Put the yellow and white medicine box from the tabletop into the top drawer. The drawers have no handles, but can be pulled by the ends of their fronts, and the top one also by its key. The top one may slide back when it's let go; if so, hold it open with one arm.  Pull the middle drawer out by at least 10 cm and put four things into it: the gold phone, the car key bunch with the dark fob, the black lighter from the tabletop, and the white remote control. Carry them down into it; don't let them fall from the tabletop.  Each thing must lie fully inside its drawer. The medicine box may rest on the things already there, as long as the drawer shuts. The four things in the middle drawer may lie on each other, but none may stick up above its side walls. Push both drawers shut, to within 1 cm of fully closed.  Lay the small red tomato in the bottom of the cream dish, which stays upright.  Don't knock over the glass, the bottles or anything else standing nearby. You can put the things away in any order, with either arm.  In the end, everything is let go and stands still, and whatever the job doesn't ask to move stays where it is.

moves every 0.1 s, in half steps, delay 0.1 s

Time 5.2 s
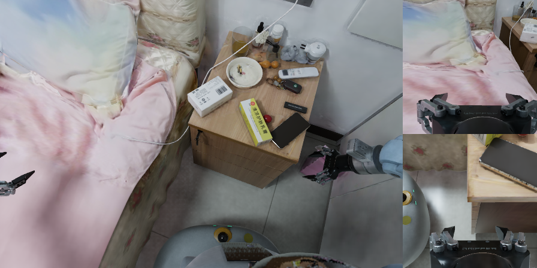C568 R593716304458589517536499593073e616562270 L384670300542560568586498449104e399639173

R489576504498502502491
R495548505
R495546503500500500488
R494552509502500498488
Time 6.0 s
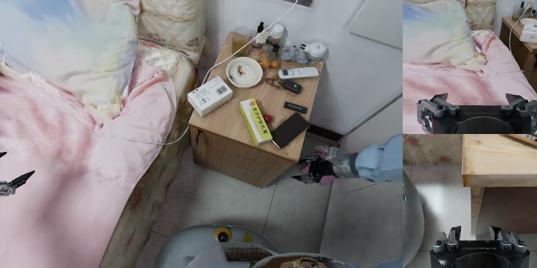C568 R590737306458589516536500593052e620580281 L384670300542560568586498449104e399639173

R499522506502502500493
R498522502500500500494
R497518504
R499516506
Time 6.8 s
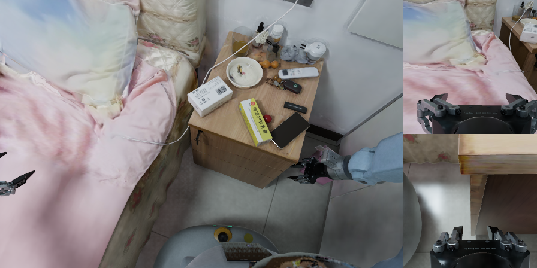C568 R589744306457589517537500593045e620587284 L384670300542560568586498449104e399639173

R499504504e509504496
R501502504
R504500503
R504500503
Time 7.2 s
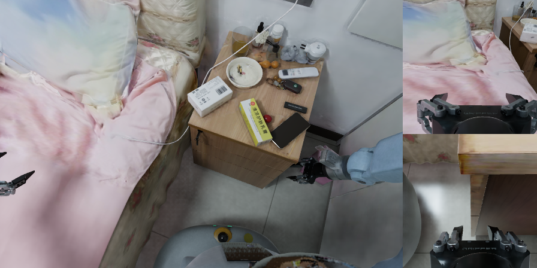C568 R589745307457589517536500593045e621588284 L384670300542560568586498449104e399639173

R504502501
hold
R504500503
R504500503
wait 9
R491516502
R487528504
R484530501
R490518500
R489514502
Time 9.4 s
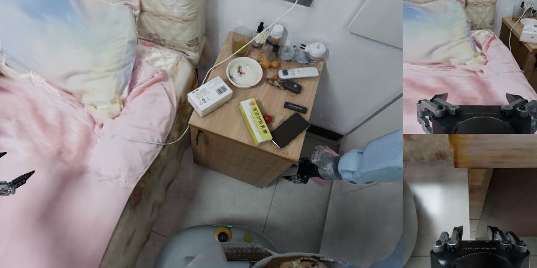C568 R585751308458589517537500593045e620594287 L384670300542560568586498449104e399639173

R487510502
R487510502
R492506501500500500460
R496504499500500500460
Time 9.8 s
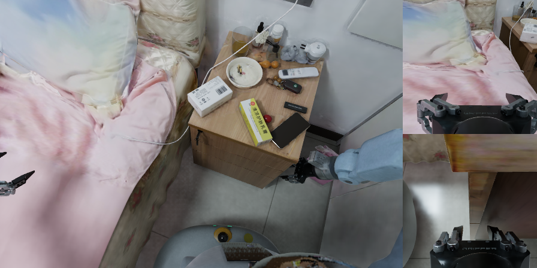C568 R584753309458589517537499593040e619596288 L384670300542560568586498449104e399639173

R496502497500500500466
R498500502500500500485
R498500502500500500485
R498500502500500500485
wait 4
R490500478
R480500456
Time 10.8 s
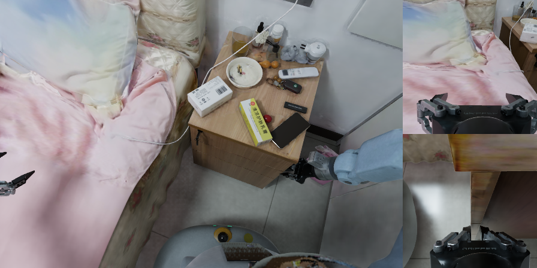C568 R584753308458589518537499593016e619596288 L384670300542560568586498449104e399639173

R470500431
R463500414
R467500423
R467500423
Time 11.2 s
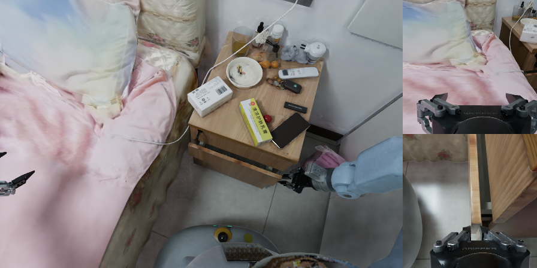C568 R580753299459589519538497592016e619596288 L384670300542560568586498449104e399639173

R466500421
R467500425
R466500421
R464500418
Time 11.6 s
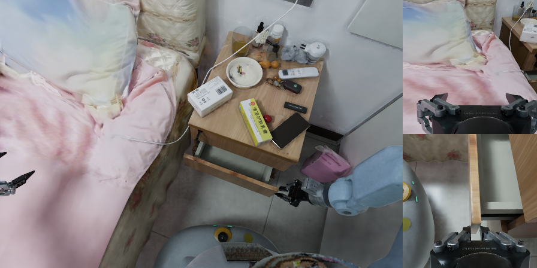C568 R575753288459589520538497592017e619598288 L384670300542560568586498449104e399639173

R467500423
R466500421494498501490
R464500416
R465500423
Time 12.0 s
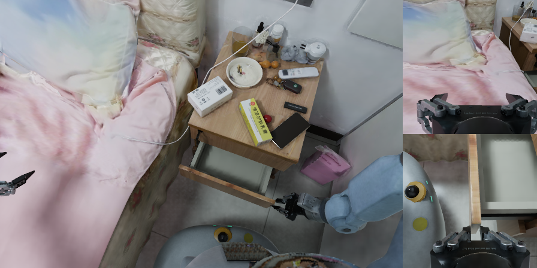C568 R571753276459589520538497592017e618602289 L384670300542560568586498449104e399639173

R467500425495496503490
R471500434
R473500438
R477500447
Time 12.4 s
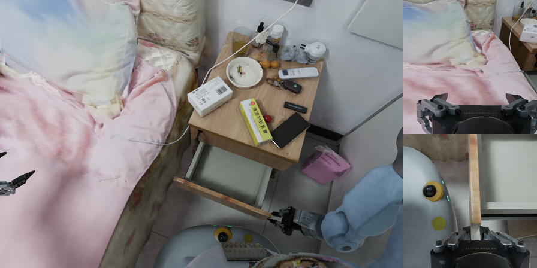C568 R566753265459589519537497593016e618607290 L384670300542560568586498449104e399639173

R483500462
R486500467
R485500471
R485500471
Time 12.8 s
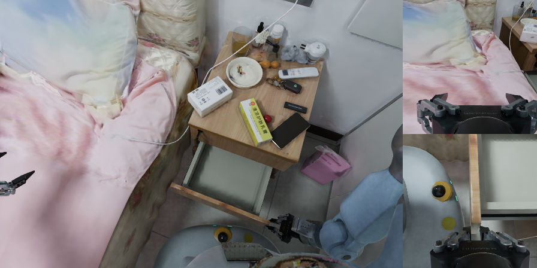C568 R564753260459589519537498593016e618611290 L384670300542560568586498449104e399639173

R487500473
R488500475
R488500475
R488500475
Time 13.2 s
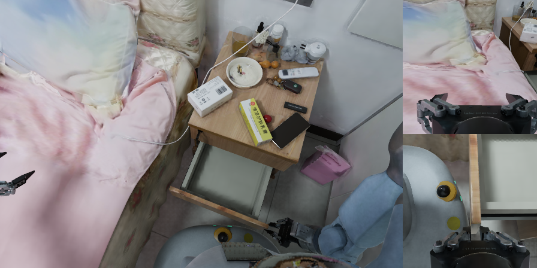C568 R563753257459589519537498593016e618613290 L384670300542560568586498449104e399639173

R489500480
R492500486498500502520
R494500489498500502520
R494500491498498502518
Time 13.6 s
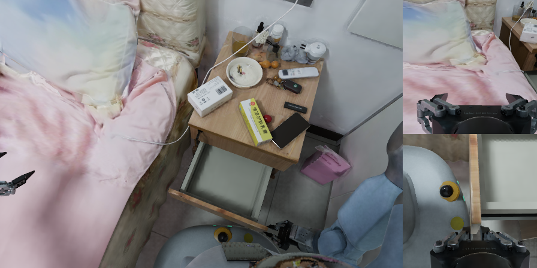C568 R562753255458589518537498593023e618615290 L384670300542560568586498449104e399639173

R495500493498498502506
R497500495
hold
hold
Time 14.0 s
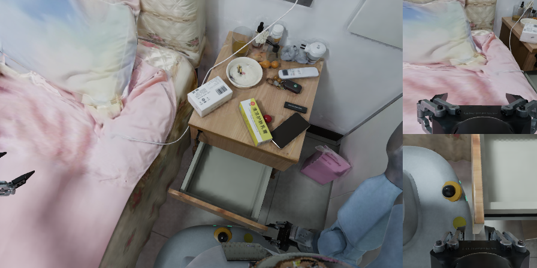C568 R562753254458589517537499593035e619615290 L384670300542560568586498449104e399639173

hold
R496500497
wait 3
R515484495
R532466492
R541448518
R538438548
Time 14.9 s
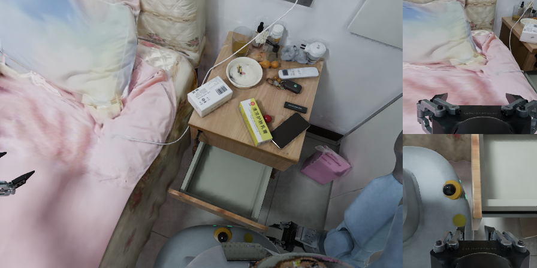C568 R565749253457589516536500593035e619608289 L384670300542560568586498449104e399639173

R531426573502498498500
R525418576503492496500
R503408572503482494500
R490402565505472493500
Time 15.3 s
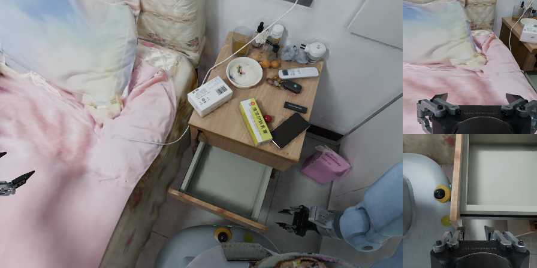C568 R571735266458590514532500595035e614583285 L384670300542560568586498449104e399639173

R477400557505466493500
R476400555504466491500
R472400556506464491500e456384409
R472400556506462491500e482402399
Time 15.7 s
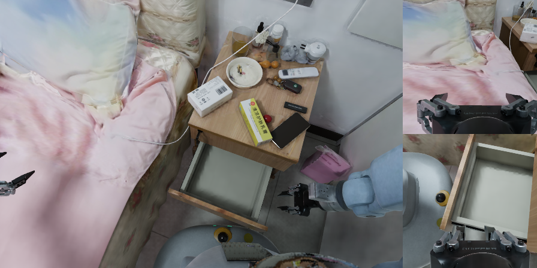C568 R566715276460592506509498600035e599556275 L384670300542560568586498449104e399639173

R472402564505464493500
R477406571508464491500
R492420580508462489508e500464443
R500430587508462487508e525486464
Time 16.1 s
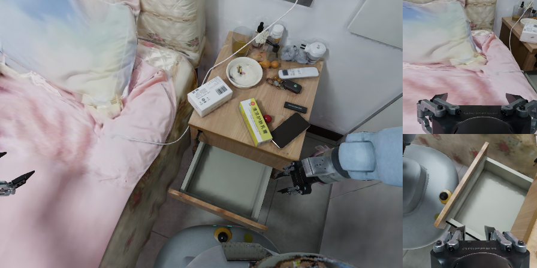C568 R562697287466594497482497598036e593542259 L384670300542560568586498449104e399639173

R510454591508472489517
R517472584506476489513
R525486576504478489509e522520522
R529494574504480489516e538528527
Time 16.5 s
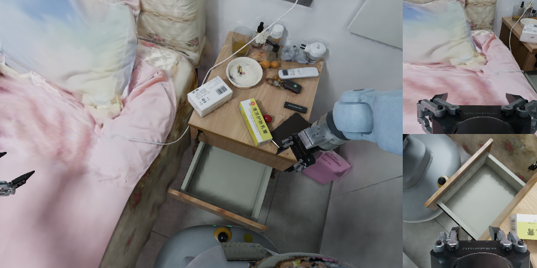C568 R565688302475597494461496592052e595541257 L384670300542560568586498449104e399639173

R529502574503486492514
R531506573504486491510
R520504546503490494500
R520504544503490494514e523524520
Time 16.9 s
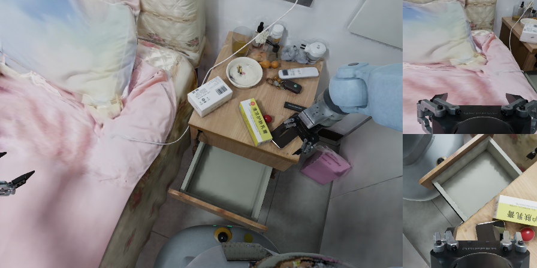C568 R571689316483598494451497587066e598546263 L384670300542560568586498449104e399639173

R526508547501488492513e528530523
R524508555503490494510
R518506544503490494500
R513504527503494496500
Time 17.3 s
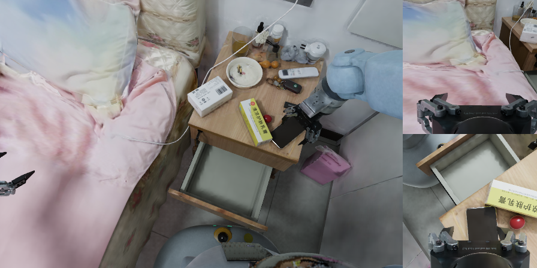C568 R575690325488599494444498583079e601551268 L384670300542560568586498449104e399639173

R511502520501496496509e519516509
R511502520501496496509e523518510
R508504522502496498506
R507504518
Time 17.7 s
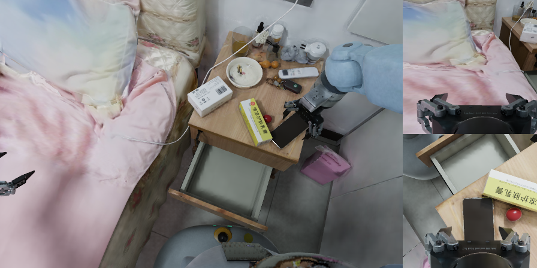C568 R578690329491599494440499580086e603553270 L384670300542560568586498449104e399639173

R508502514500498498500
R508502514500496498500
R508502514e515514507
R506504511500498498500e517516507
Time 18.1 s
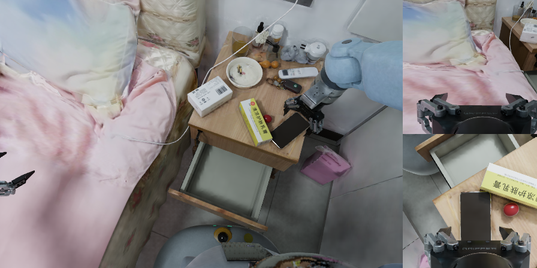C568 R579690332492600495438499579087e603555271 L384670300542560568586498449104e399639173

R502502509
hold
hold
hold
